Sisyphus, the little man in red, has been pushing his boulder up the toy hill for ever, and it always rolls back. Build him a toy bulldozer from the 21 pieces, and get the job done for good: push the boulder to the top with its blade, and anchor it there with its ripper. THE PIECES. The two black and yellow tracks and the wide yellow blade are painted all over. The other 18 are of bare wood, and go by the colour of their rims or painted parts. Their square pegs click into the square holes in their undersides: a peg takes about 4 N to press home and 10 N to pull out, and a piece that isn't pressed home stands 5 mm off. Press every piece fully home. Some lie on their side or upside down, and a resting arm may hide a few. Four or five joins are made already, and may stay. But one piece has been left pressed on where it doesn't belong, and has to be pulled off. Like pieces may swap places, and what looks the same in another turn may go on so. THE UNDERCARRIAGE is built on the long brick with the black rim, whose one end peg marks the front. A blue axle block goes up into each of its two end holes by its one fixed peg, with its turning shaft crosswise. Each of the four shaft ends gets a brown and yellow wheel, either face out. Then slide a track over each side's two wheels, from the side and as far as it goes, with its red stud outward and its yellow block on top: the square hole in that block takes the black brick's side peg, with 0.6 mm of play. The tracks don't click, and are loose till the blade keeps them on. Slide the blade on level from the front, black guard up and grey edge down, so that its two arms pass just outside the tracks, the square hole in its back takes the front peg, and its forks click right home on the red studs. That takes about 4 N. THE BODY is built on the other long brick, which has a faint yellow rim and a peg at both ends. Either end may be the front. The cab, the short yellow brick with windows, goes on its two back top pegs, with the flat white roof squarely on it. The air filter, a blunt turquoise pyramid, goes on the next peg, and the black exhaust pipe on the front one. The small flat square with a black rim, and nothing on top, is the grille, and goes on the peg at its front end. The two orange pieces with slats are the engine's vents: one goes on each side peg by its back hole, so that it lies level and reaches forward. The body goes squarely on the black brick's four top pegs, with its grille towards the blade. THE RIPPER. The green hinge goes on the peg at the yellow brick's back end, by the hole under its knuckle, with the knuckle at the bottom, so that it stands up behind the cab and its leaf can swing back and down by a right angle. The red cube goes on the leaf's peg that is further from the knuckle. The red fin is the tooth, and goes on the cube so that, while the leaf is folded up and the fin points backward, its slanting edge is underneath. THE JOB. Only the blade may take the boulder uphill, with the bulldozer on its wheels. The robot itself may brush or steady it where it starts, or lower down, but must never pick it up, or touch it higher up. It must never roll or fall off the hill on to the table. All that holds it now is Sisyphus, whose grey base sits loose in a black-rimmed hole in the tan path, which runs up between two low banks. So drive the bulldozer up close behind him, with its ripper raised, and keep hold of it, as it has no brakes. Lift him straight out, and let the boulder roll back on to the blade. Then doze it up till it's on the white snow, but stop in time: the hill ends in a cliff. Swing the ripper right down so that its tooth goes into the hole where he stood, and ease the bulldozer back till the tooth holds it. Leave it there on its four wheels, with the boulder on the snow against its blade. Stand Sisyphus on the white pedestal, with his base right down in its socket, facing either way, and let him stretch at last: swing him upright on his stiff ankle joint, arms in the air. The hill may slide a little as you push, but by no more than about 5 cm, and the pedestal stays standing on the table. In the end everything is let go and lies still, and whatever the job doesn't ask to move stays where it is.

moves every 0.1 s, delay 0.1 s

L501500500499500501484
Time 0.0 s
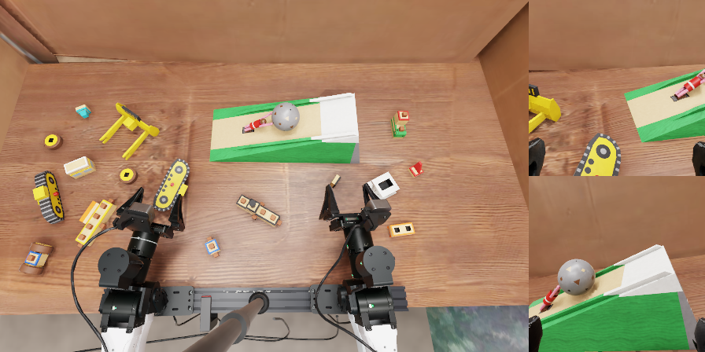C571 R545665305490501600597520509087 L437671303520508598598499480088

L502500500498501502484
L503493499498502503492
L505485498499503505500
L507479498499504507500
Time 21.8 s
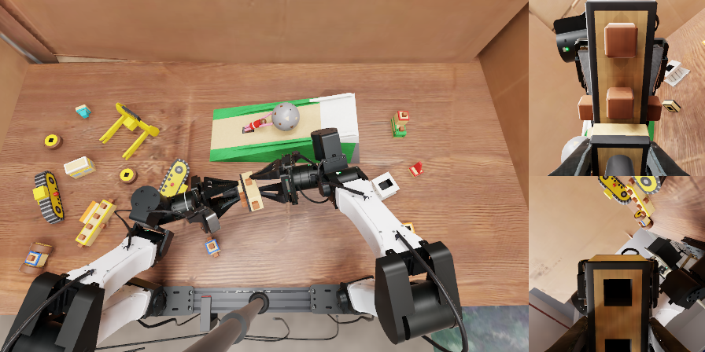C571 R490664304402519490520570431031 L485663301597500526519570432031

hold
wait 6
R502500503500502500490 L499500501
R504501505501503499490 L498501501
R505502506500503498490 L497501501500499500490
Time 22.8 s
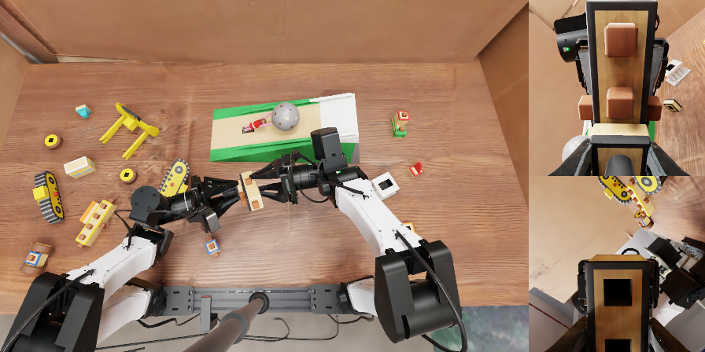C571 R490664304402518490520570432031 L485663302596500527519571432031

R505504506500504498490 L497502501
R506504508501505498490 L496503501
R507505509500505498490 L495503501499498501490
R509507508499506497490 L495505500
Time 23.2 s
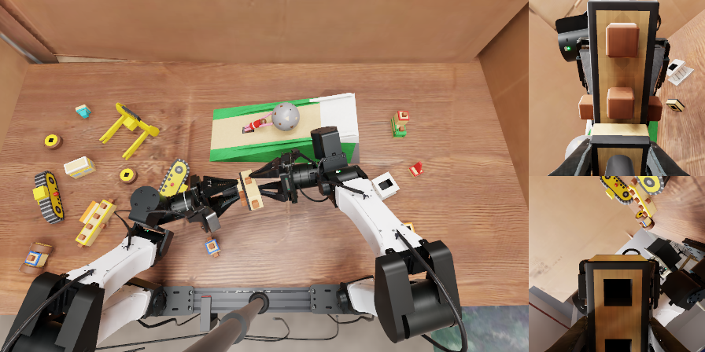C571 R489663305402518490520571433031 L485662302596499527520571433031

R510507510499506496490 L495505500
R511508511499507496490 L494506501
R511508512500508496490 L494506501
R512509514501508496490 L493506502
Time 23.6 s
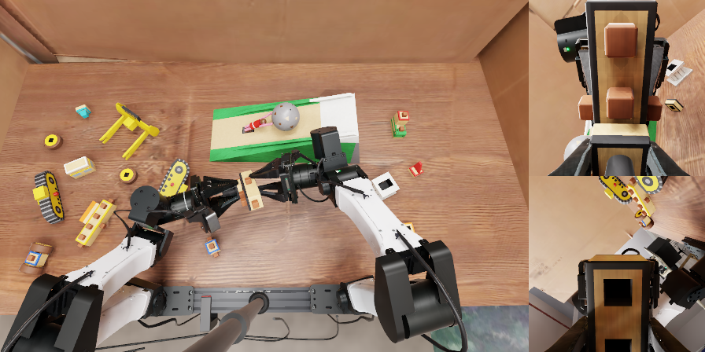C571 R489663305402519490521570432031 L485662302596499527520571432031

R513509514500509496490 L493506502498498501490
R513509513500508496490 L493507501
R513509513499508496490 L493507501
R513509513499508496490 L493507501
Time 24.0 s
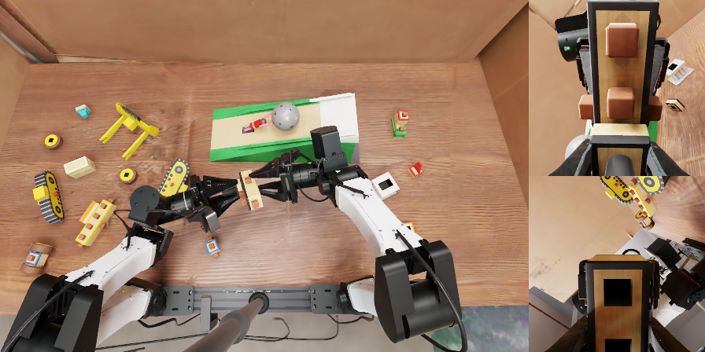C571 R489663305402519490520571432031 L485662302596499527520571432031

R513509513500508496490 L493507501
R513509513500508496490 L493507501
R513509513499508496490 L493507501
R513509513499508496490 L493507501
R513509513500508496490 L493507501
R513509513500508496490 L493507501
R513509513499508496490 L493507501
R513509513500508496490 L493507501
R513509513500508496490 L493507501
R513509513500508496490 L493507501
R513509513500508496490 L493507501
R513509513500508496490 L493507501
R514509515500509496490 L493507501
R514509516500509495490 L492507502498497501490
R515509517500510495490 L492507502498497501490
R516509519501510495490 L491507503498497501490
R516509519501510495490 L491506503499497501490
R516509520502511495490 L490506503499496500490
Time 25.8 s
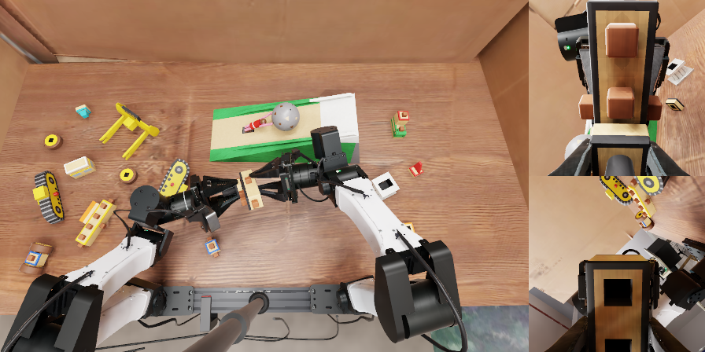C571 R490663306402519491520570432031 L484662303596500528520571432031

R513508517502509495490 L493506500
R506504508501504497490 L497508497
R505502505500503499490 L497511497495500501490
R505500506501503500490 L497511497495500501490
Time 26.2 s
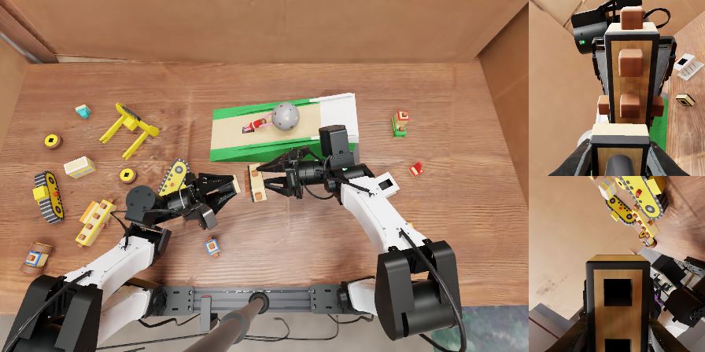C571 R493666310403524499518570431031 L482661304595498531523572435031

R504499506502502500490 L497511497496500501490
R504499505 L497511496496500501490
R504499504 L498511496496500501490
R504498504 L498511496496500501490
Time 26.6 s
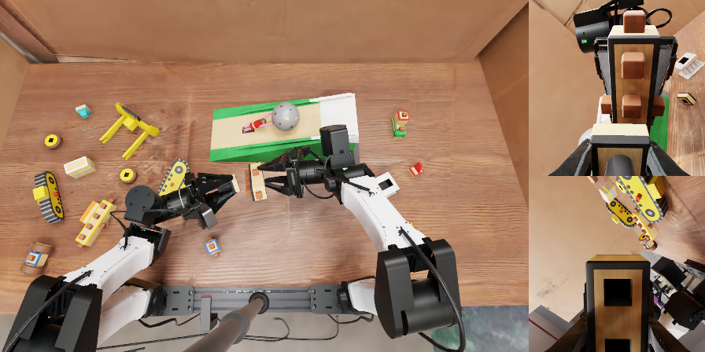C571 R494666311403524500518570431031 L482661305595498532523572435031

R503497504 L498511496495500501490
R503497503 L498511495496501501490
R503497503 L498511495496501501490
R503497503 L499511495495501501490
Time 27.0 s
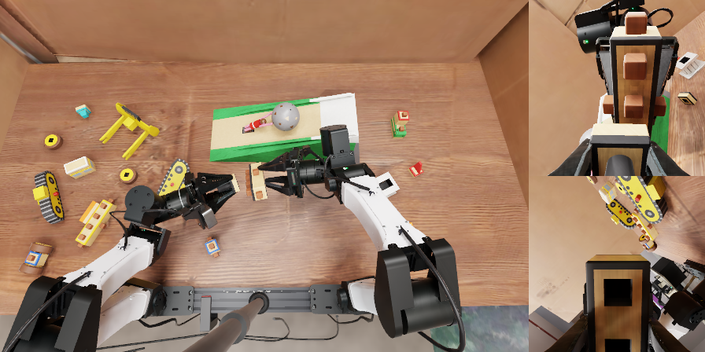C571 R494667311403524500518570431031 L482661305595498532524572435031

R503497503 L499512495495501501490
R503497503 L499511495496501501490
R503497503 L499511495496501501490
R502497502 L499511495496501501490
R501497502 L499511495496501501490
R500497501 L499511495496501501490
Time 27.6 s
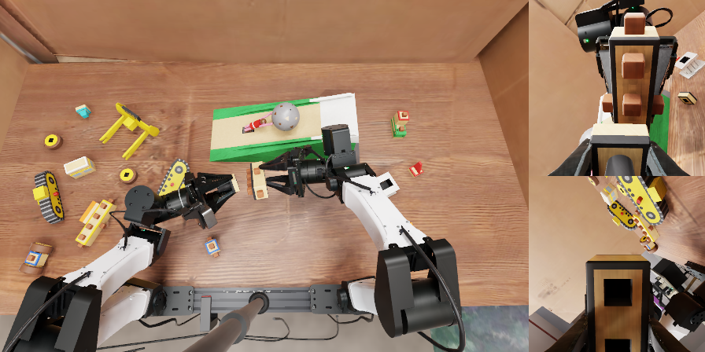C571 R495666311403524501517570431031 L482661305595498532524572435031

R500498501 L499511495496501501490
L499510496496501501490
L499507497497501501490
L500504498
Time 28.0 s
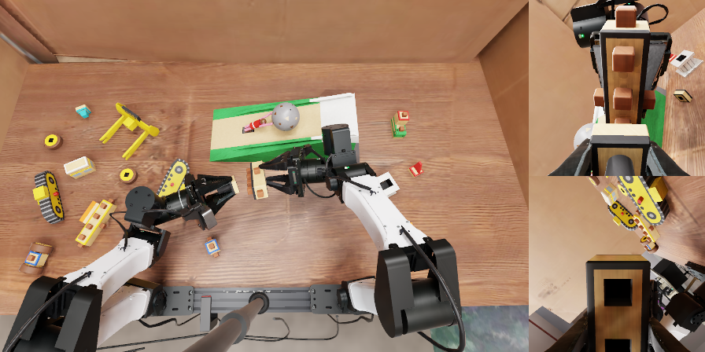C571 R495666312403524501517571431031 L481663304594500533523571433031

L500503498
L500502498
L500502498
L500502498
L501502497
L501502497
L501501498
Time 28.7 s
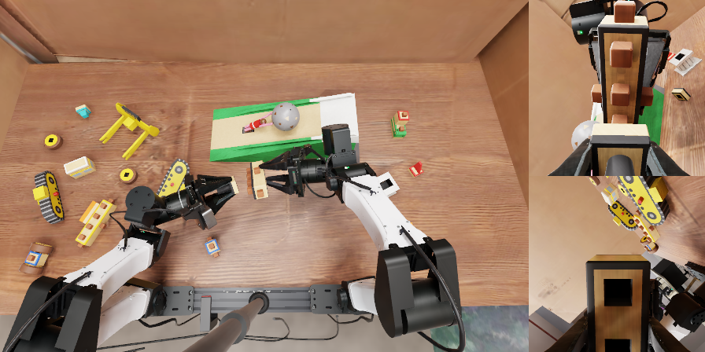C571 R495666312403524501517571431031 L481664304594500533523570432031

L501501498
hold
L501500498
L501500498
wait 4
L498496503501499500490
L495491507502497500490
L489491514501493501490
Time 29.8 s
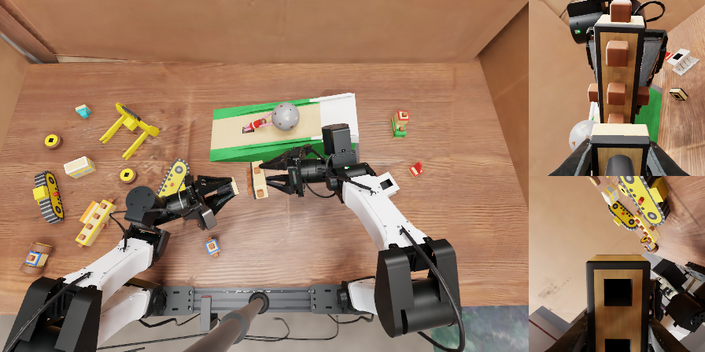C571 R495666312403524501517571432031 L481664304594501533523569432031

L485491519500491502490
L479493525499487503490
L475492529499485503490
L470492531498482504490
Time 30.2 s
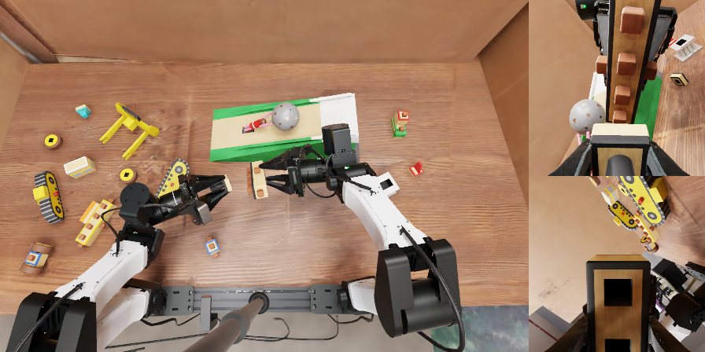C571 R495666312403524501517571431031 L476666307591507540526564428031

L467494531497481505490
L464493528497480506490
L462494526497480507490
L460494522497481508490
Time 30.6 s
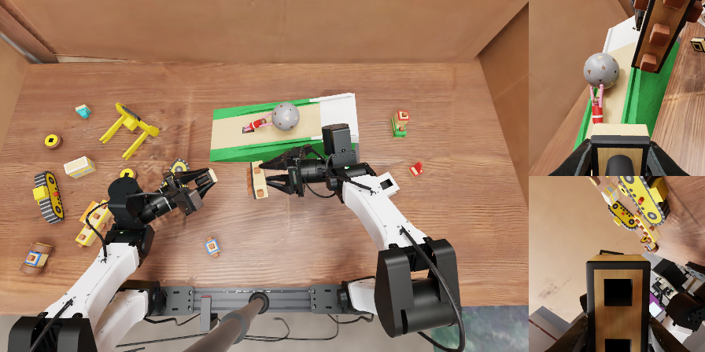C571 R495666312403524501517571431031 L465670313582519555537556426031

L459494520497481508490
L459493515497482508490
L460494512496482508490
L460494507495483509490
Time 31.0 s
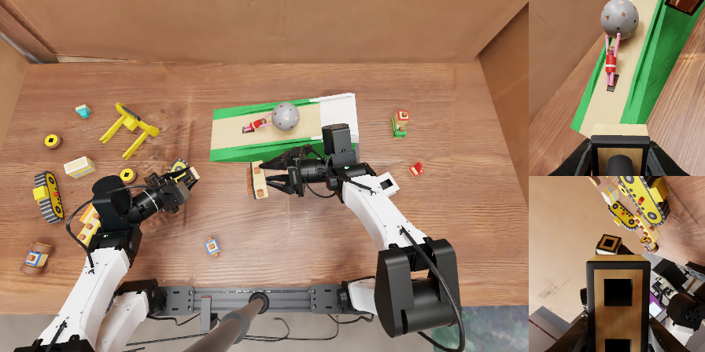C571 R495666312403524501517571431031 L453675315568532566547549427031

L460494504494483509490
L460494499495483509490
L461494496494484509490
L463494491493485509490
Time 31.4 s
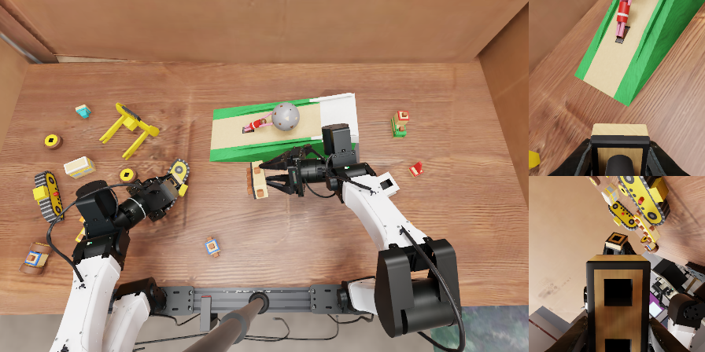C571 R495666312403524501517571431031 L441679312554547570558540429031

L464494488492485509490
L465493493492486509490
L465494499490487509490
L463495507488487508490
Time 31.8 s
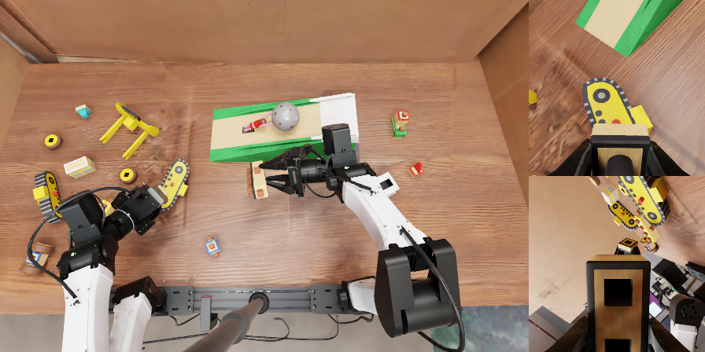C571 R495666312403524501517571431031 L431681305540561568567532433031

L461497512487487508490
L460501513485487507490
L459502512484487507490
L458501511484487508490
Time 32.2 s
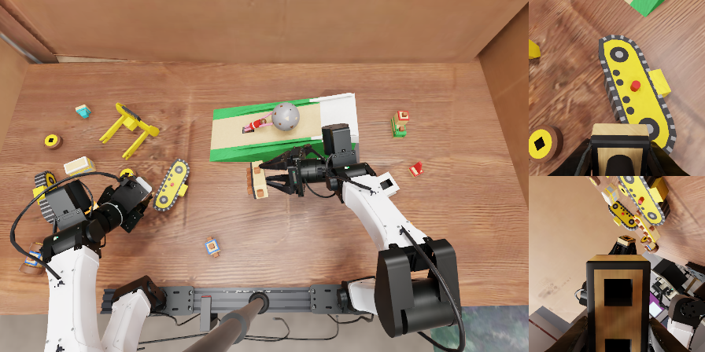C571 R495666312403524501517571431031 L422684306529575559574522436031

L457500510485488508490
L457501508484488508490
L457503507484488508490
L457504505483489509490
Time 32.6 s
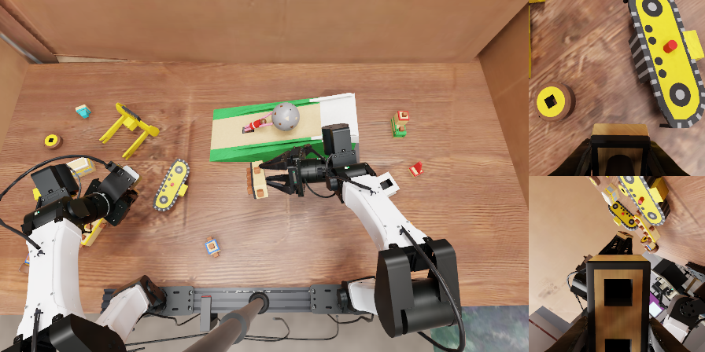C571 R495666312403524501517571431031 L411686306520587545579513441031

L456505503482488508490
L455505501482489508490
L455506500482489508490
L455506499482490509490
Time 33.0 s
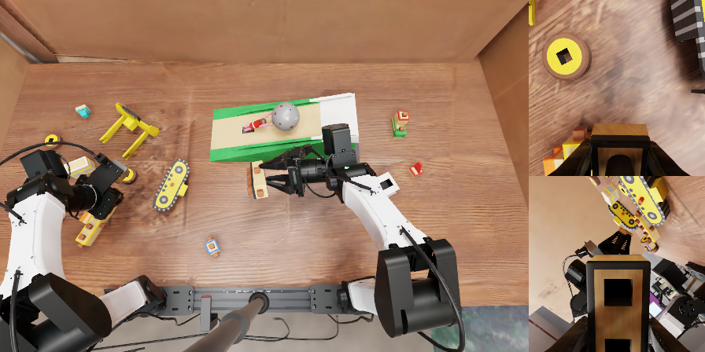C571 R495666312403524501517571431031 L400689305512596527584505446031

L457507498482491509490
L466504499487493507490
L471506500490494507490
L474507500491495506490
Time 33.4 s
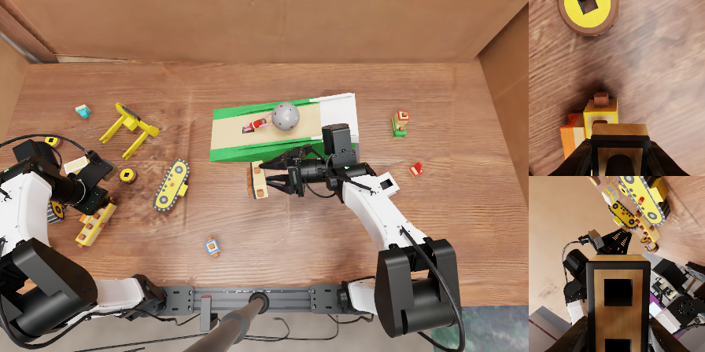C571 R495666312403524501517571431031 L390693304506599510587500452031

L476508500491495505490
L481505501494496504490
L485505502497497504490
L488505503498497503490
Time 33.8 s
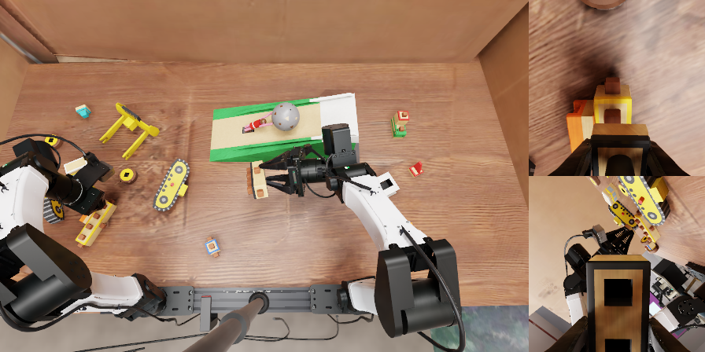C571 R495666312403524501517571431031 L386695302504600502589498454031

L490508503498497503490
L491509502497497502490
L493510501498498502490
L494511499497498501490
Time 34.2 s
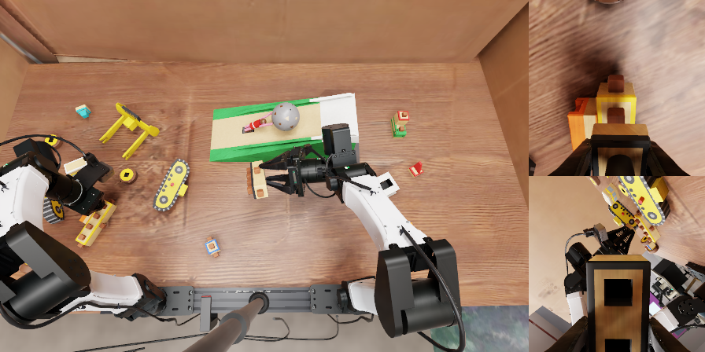C571 R495666312403524501517571431031 L386696302503600501589498454031

L496511499497498501490
L497511497496498500490
L497510497497498500490
L497508498497498501490
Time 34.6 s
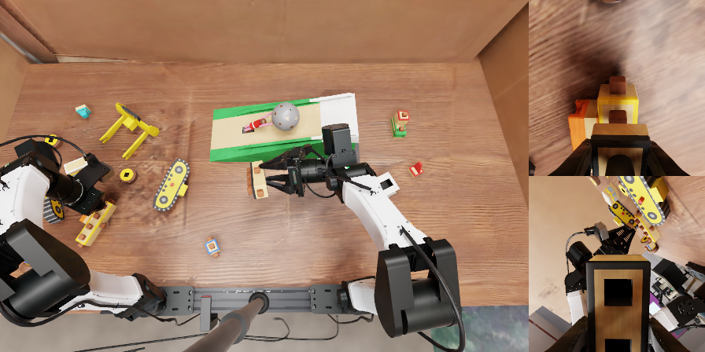C571 R495666312403524501517571431031 L385697302503600501589498454031

L496508498497498501490
L496507499498498501490
L496507499498498501490
L496507499498498501490
L496507499498498501490
L496507499498498501490
L497506498498498500490
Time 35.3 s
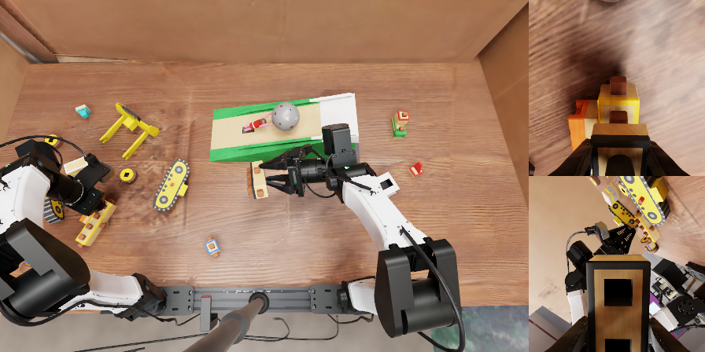C571 R495666312403524501517571431031 L385698302502600500589498455031

L498504498
L499502499
hold
hold
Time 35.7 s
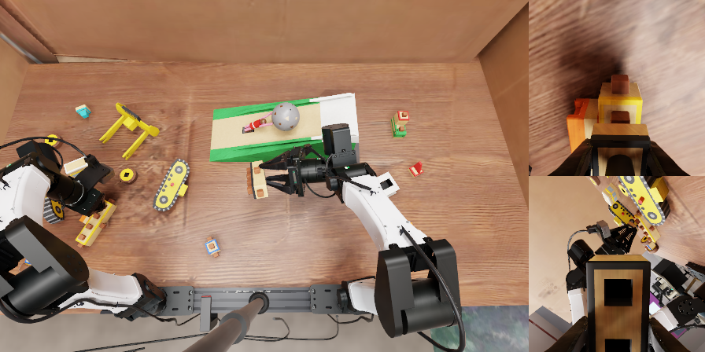C571 R495666312403524501517571431031 L385699301503600499590497456031

L501502502501500501490
L502503504
L503503503
L502502503
L502503502
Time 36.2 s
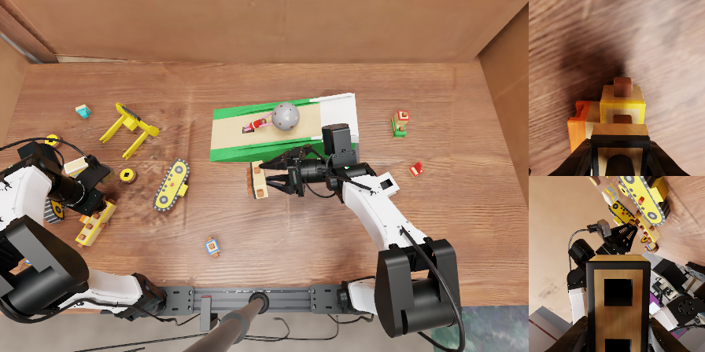C571 R495666312403524501517571431031 L384700302502600500590498457031

L502502502
L503502502
L502502502
L502502502
L502501502
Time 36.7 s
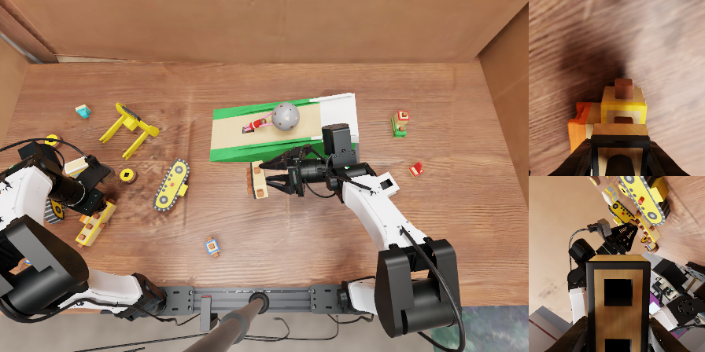C571 R495666312403524501517571431031 L384700302502600500590498457031

L503501501
L502501502
L502501502
L502500502
L502500502
L502500502
L502500502
L502500502
L502500502
L502500502
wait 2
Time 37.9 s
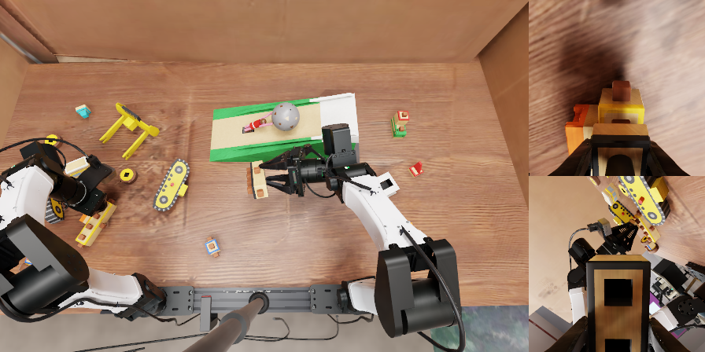C571 R495666312403524501517571431031 L385701302502600500590498457031

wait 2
L500500501
L500501501
L500501501
L500501501
L501502500
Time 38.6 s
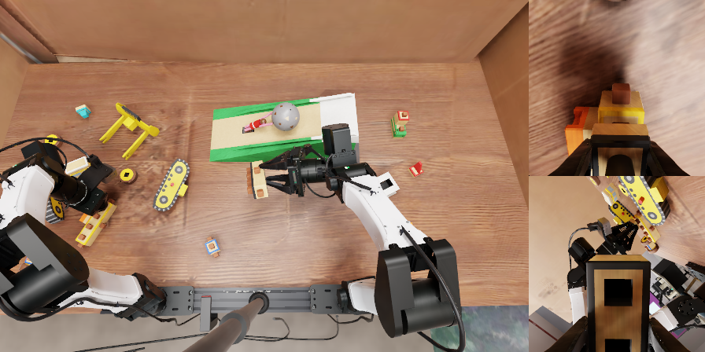C571 R495666312403524501517571431031 L385701302502600500590498456031

L501503499
L501504498
L501504497
L502504498
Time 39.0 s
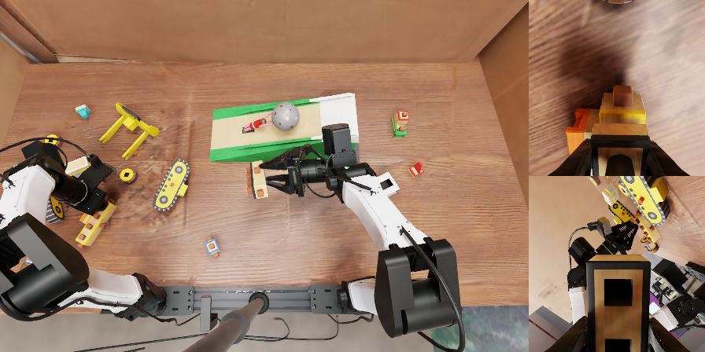C571 R495666312403524501517571431031 L385701303501600500590499456031

L503504498
L504504496
L505504495
L503504494
L502504494
L501504496
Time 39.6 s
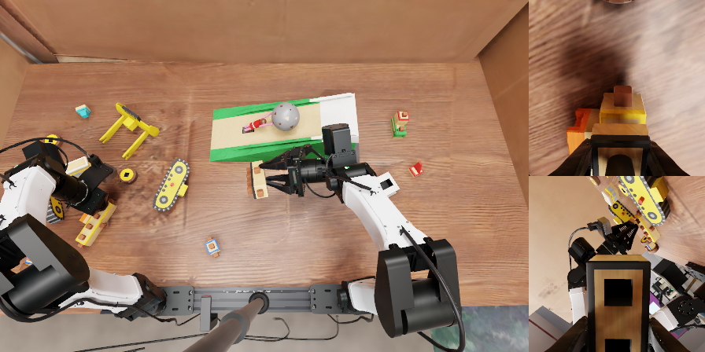C571 R495666312403524501517571431031 L385701303500600501590500456031

L500505497
L501505498
L502505499
L502505498
L503505497
L503505496
L502505496
L502505496
L502505496
L502505496
L502505496
L502505497
L502505496
L502505496
L502505496
L502505497
L502505496
L502505496
L502505496
L502505496
L502502497
L502500497
L503501497
L503502496
L502503497
L502504497
L503504497
L505504498
L506504495
L507504492
L505504491
L503504491498500497490
L499502498
L496499504
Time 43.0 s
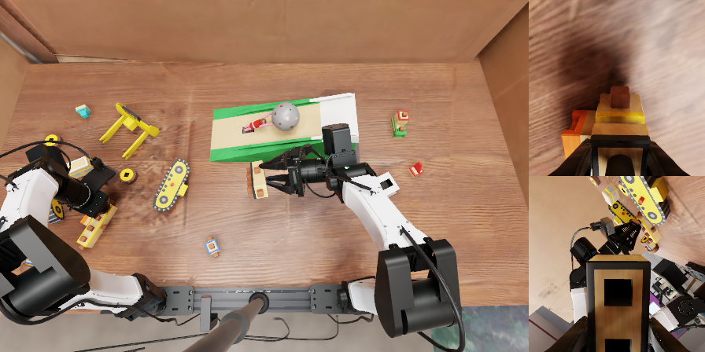C571 R495666312403524501517571431031 L386703301501600499590499456031

L497498507
L498497508
L500496506
L501495503
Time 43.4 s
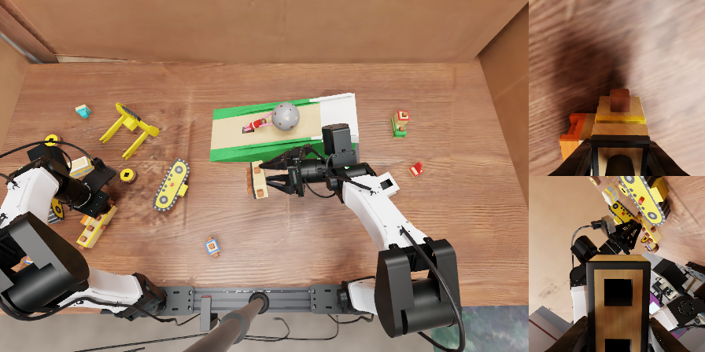C571 R495666312403524501517571431031 L386704301502600498590498457031

L501495501
L500496500
L499496501
L498496501
L499496502
L500496503
L500496503
L500496502
L500496502
L500496502
L499496502
L499496502
L500496502
L500496502
L499496502
L500496502
L500496502
L499496502
L499496502
L499496502
L500496502
L501500500501500498490
L502503498500500498490
L504507495499500497490
L505511493498500497490
L506514491498501495490
L507516489499501493490
L507516489496501493490
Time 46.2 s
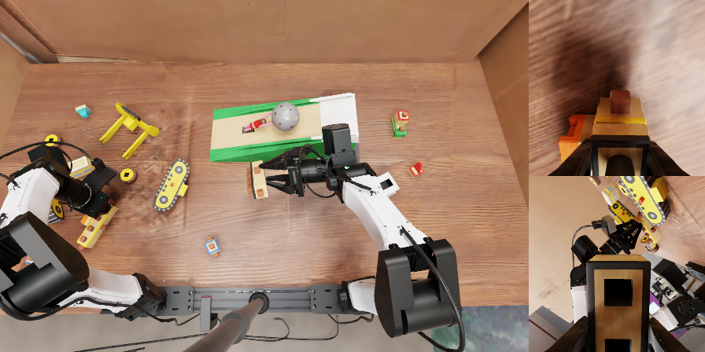C571 R495666312403524501517571431031 L386704301502600499590498456031

L508516489492501493490
L507516490492500496490
L507516491493500500490
L507516489496500500490
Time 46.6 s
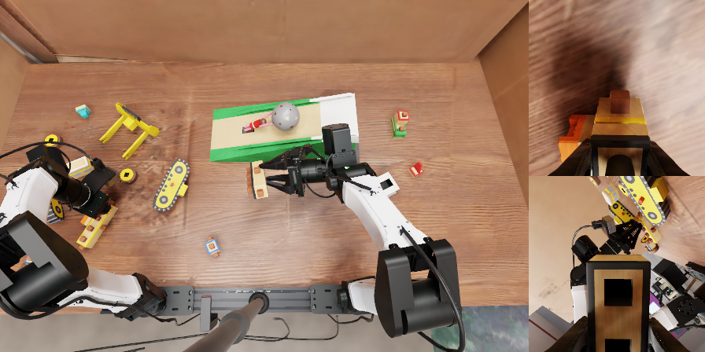C571 R495666312403524501517571431031 L386704301503600498590497456031

L507516488499500499490
L507516488497500497490
L507516488494500494490
L504510494496500495490
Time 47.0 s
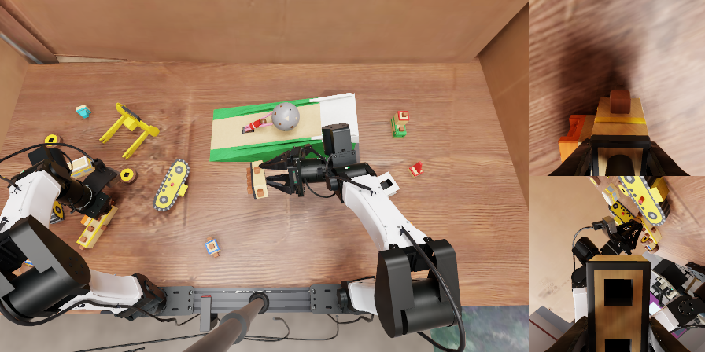C571 R495666312403524501517571431031 L386704301500600500590500456031

L501503500499500497490
L500501501
L500499502500500498490
L499499503
L499499503
L499499503
L499499503
L499499503
L499499503
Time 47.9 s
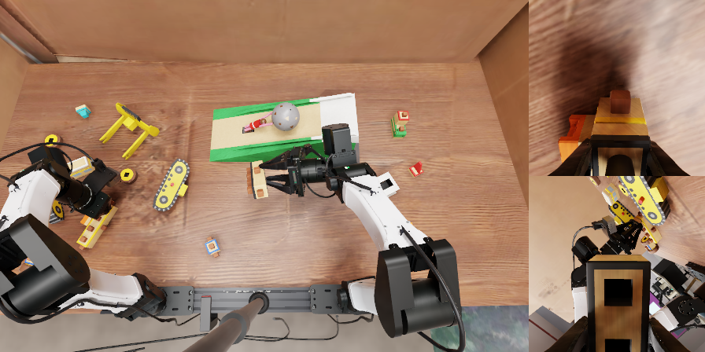C571 R495666312403524501517571431031 L386704301501600500590499456031

L499499503
L499499503
L500499502
hold
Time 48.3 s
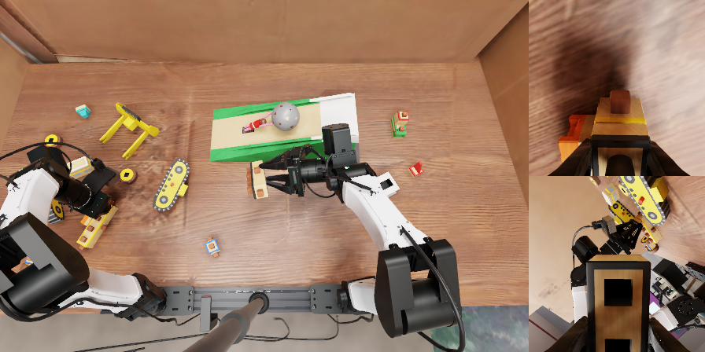C571 R495666312403524501517571431031 L386704301502600499590498457031

hold
L500499501501501500514
L500499501501501500514
L500499501501501500512
L499498501
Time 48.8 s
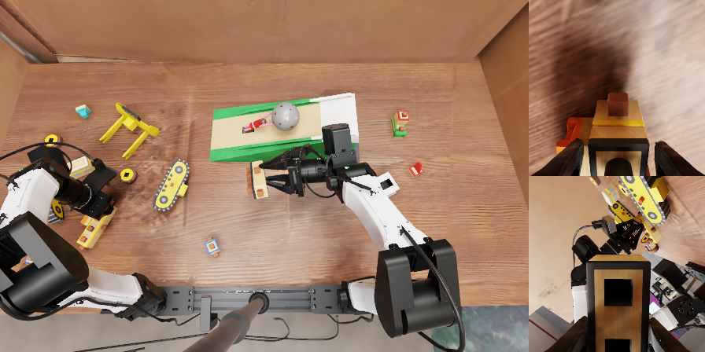C571 R495666312403524501517571431031 L387704301503600499590497456043

L498497500
L498498500
L498498500
L498498500
L498498500
L498498500
L498498500
L499498500
L499498499
